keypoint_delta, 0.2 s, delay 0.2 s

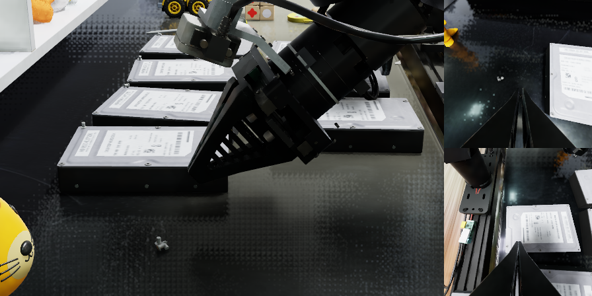R 168 204 779, -5 78 -62, -99 1 10, 0. L -14 226 552, -76 65 -9, -11 0 99, 4. Camera 270, 0 36 93, 100 0 0

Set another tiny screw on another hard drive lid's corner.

R500500500500500500500500500 L501495504496493486497493496
